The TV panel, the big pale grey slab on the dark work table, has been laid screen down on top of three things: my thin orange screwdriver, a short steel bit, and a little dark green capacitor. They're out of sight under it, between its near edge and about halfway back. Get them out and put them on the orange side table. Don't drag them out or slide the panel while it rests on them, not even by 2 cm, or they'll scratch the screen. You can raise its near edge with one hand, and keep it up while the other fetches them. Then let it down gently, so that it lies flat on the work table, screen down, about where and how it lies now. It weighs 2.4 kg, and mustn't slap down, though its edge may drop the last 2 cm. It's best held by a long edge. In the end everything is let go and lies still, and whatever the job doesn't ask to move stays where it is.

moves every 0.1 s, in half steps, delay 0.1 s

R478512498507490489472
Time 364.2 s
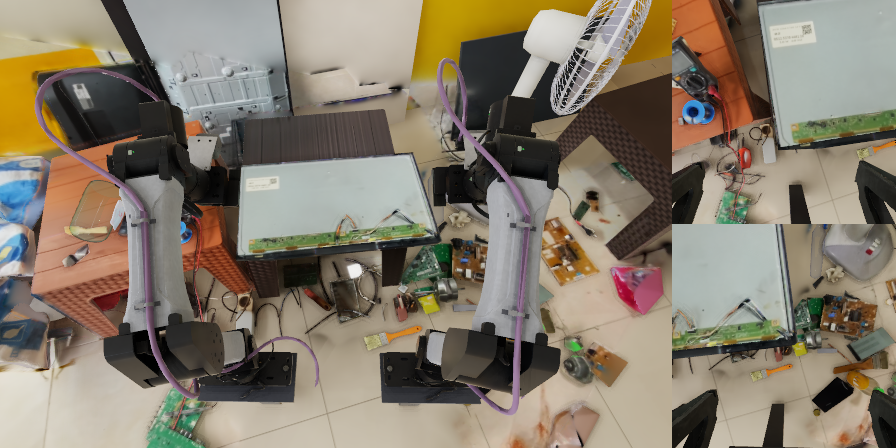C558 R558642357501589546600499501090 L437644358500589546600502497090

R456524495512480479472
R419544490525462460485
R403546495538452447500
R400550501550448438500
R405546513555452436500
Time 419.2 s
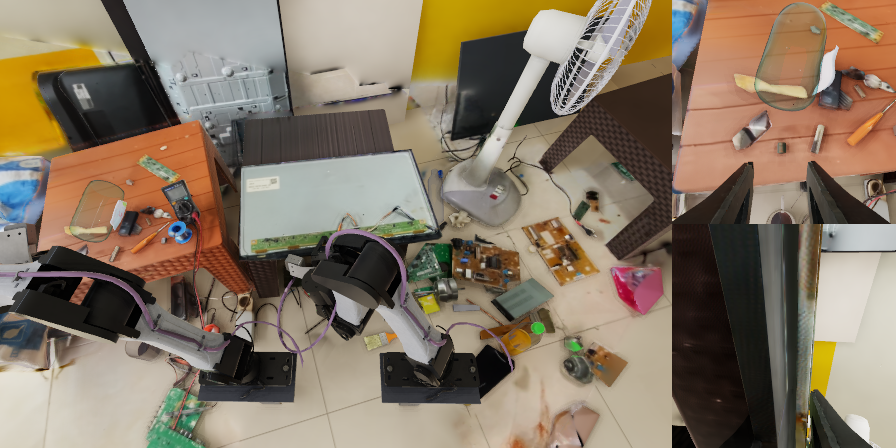C558 R488702364492518598498402518020 L342674340484563576598499521031

R494510496496494496490
R494508496498494496490
R494506496498496496490
R494506498498496496490
R496506498
R496504500
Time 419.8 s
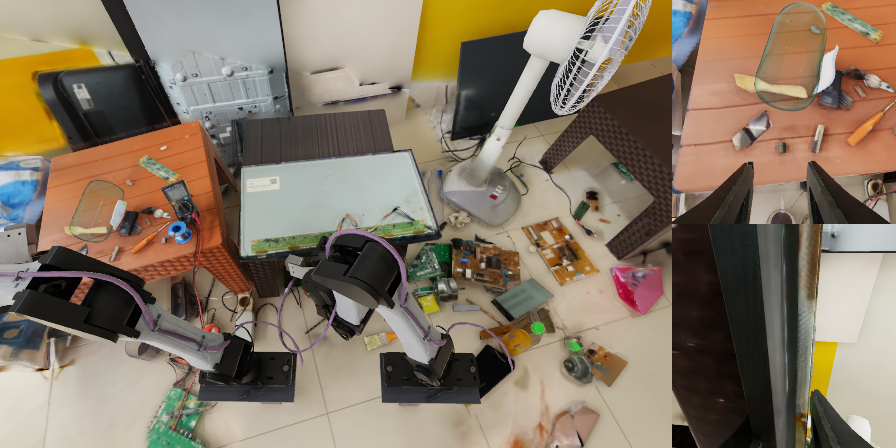C558 R488703364492519598498402519021 L342674340484563576598499521031

R496504498
R496504498
R496504498
R496504500
R496502500
R496502500
R496502498
R496502500
R496502500
R496500500500496498537
R494500498500496498537
R504482502508504503525
R527466510516522505500
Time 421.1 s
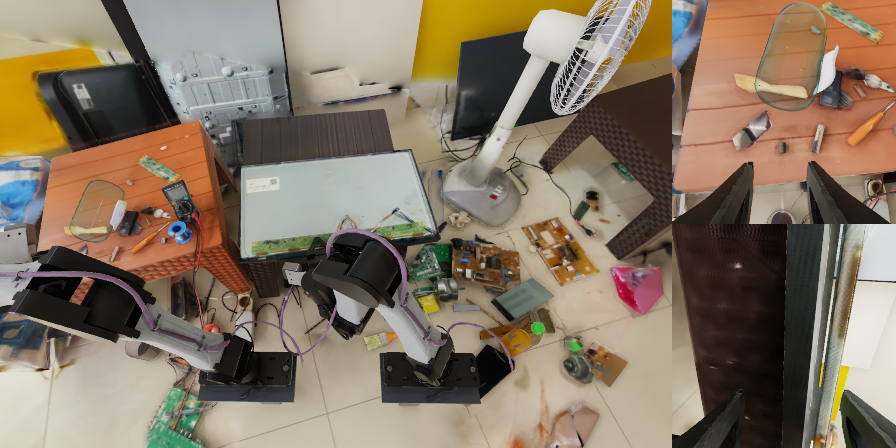C558 R483708363479528594492404527056 L342674340484563576598499521031

R539464515518530503500
R541464515518530503500
R546464493516530501500
R546466469514528501500
R550462438508526497500
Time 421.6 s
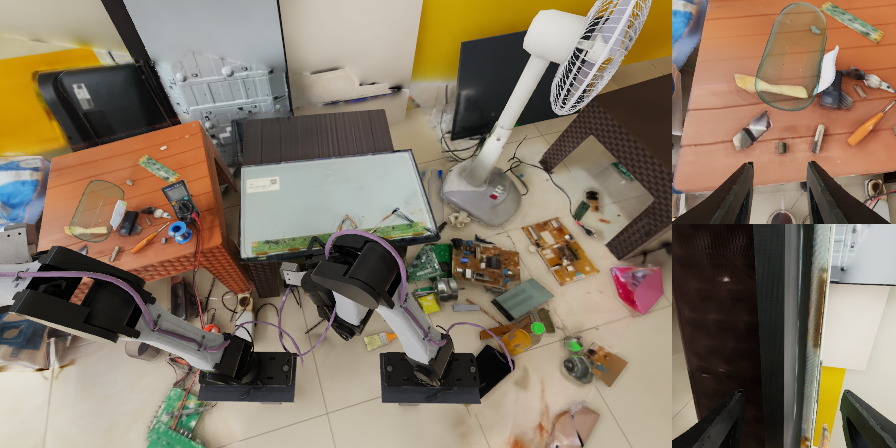C558 R482706361479524595494403524057 L342674340484563576598499521031

R552452424504526500500
R554432446492528499500
R558426470481530493500
R564444491477532486500
R564474497476530476500
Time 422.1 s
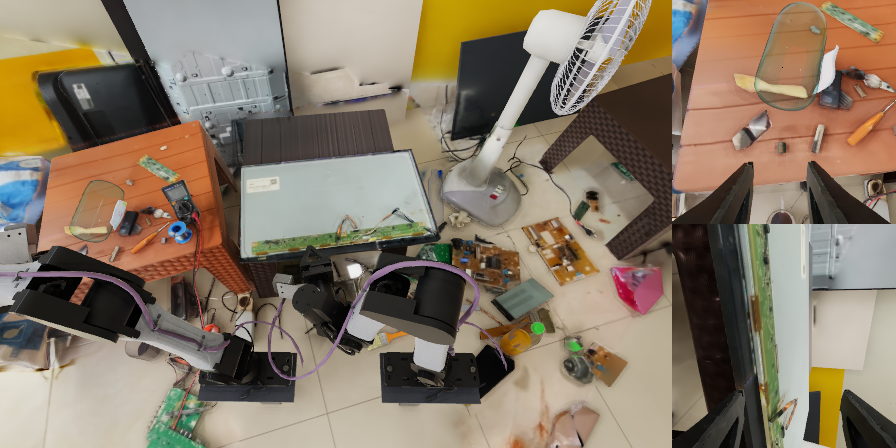C558 R480691349475526593502404528057 L342674340484563576598499521031

R564516499482526467500
R562532499487522467500
R554524502496520476500
R545504507503518486500
R537492511507518491500
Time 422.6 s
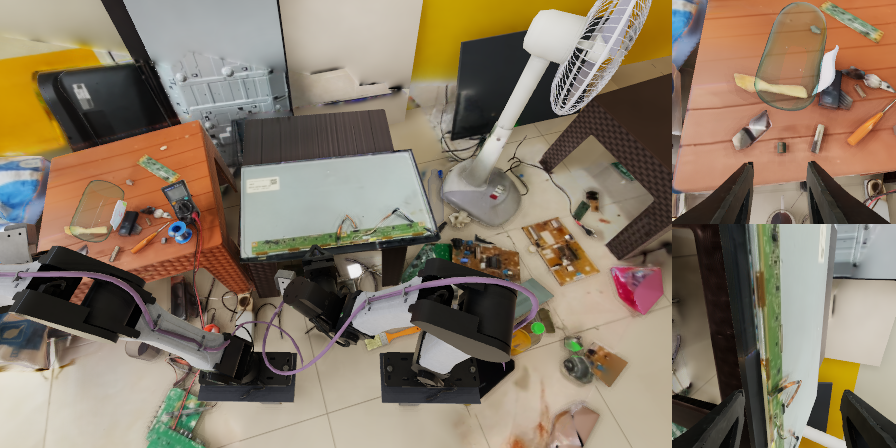C558 R484691347481540590494408539057 L342674340484563576598499521031

R533488512510518495500
R531486512510518495500
R527484512510516497500
R521484510508514497500
R515486507508510499500
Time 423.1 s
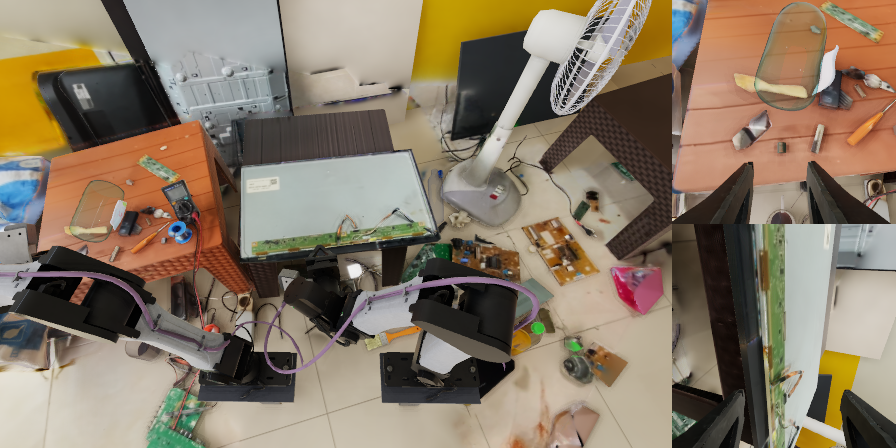C558 R487692348487540591493408539057 L342674340484563576598499521031

R506490504506506500500
R500494502
R498496500
R496498500
R494500498
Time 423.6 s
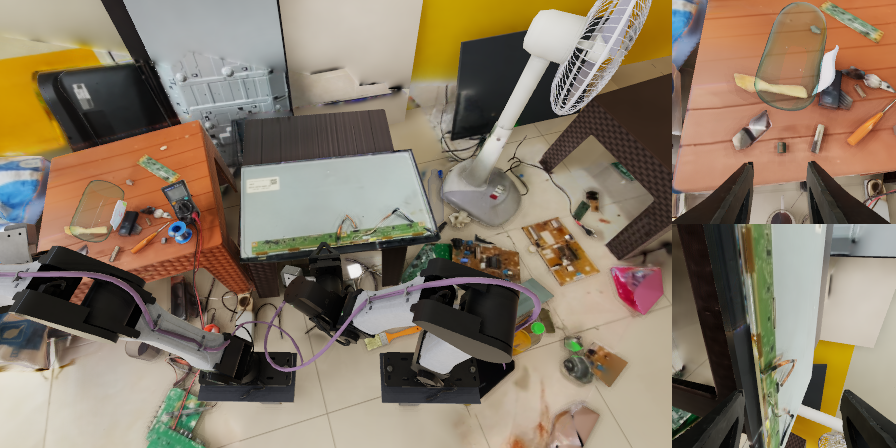C558 R489690349491537592494407536057 L342674340484563576598499521031

R494500498
R494500500
hold
hold
hold
R498504498
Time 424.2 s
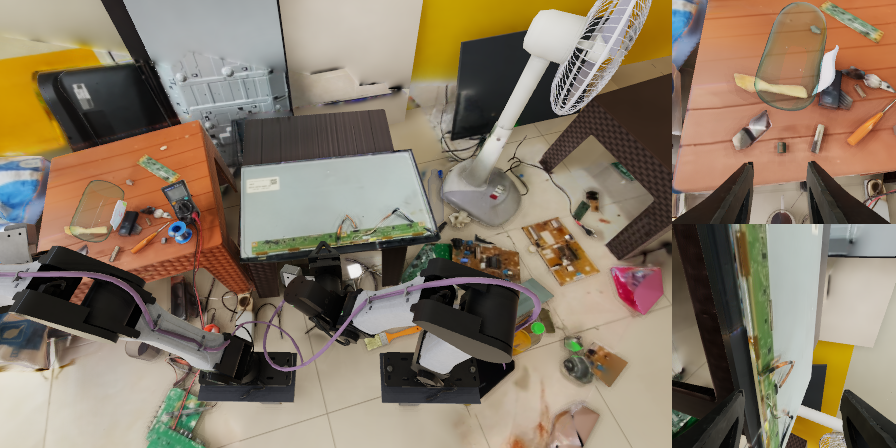C558 R488690349490536593495407536057 L342674340484563576598499521031

R500504498
R500504498
R500504500
R500504500
R500504500
R500504498
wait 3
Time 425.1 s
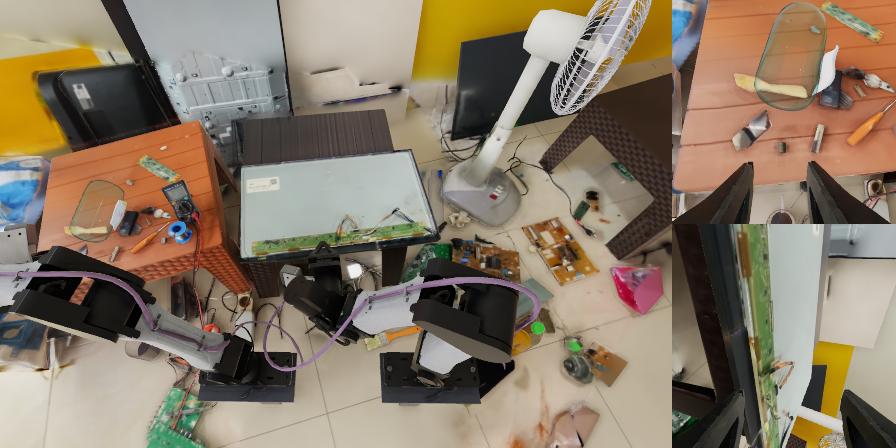C558 R488690349490536593495407536057 L342674340484563576598499521031

hold
hold
hold
hold
hold
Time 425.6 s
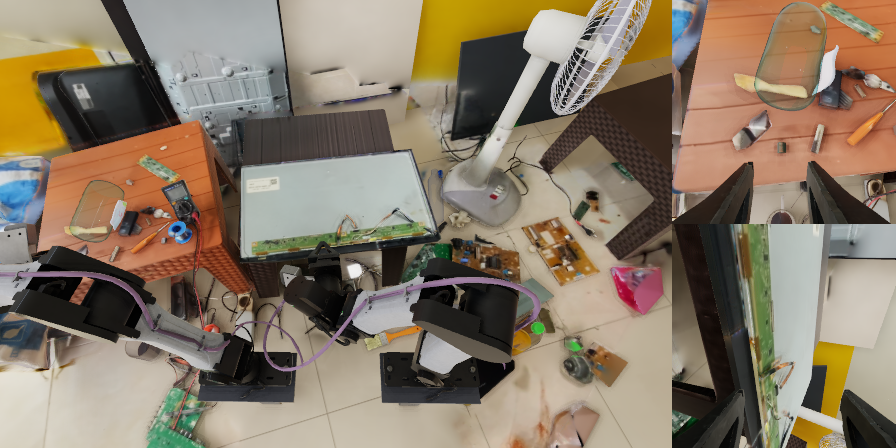C558 R488690349490537593495407536057 L342674340484563576598499521031

done
